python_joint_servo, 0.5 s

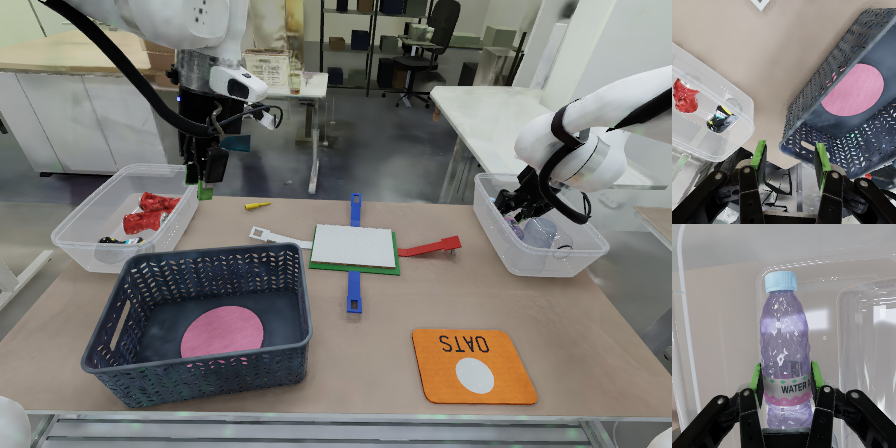R joints 5 13 -13 -123 27 147 -25, 618 -462 42, 26 17 -95, 0 -98 -18, 50. L joints 10 -13 -34 -114 2 92 30, 414 242 240, -17 20 -96, -77 -64 0, 48. Camera -82 23 555, 79 -4 -61, -1 -100 5
right.servo_j([0.083, 0.229, -0.222, -2.150, 0.472, 2.572, -0.433])
right.gripper.move(0.050)
left.servo_j([0.182, -0.230, -0.585, -1.998, 0.029, 1.613, 0.531])
left.gripper.move(0.048)

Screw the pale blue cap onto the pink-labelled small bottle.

right.servo_j([0.083, 0.232, -0.221, -2.146, 0.475, 2.572, -0.435])
right.gripper.move(0.065)
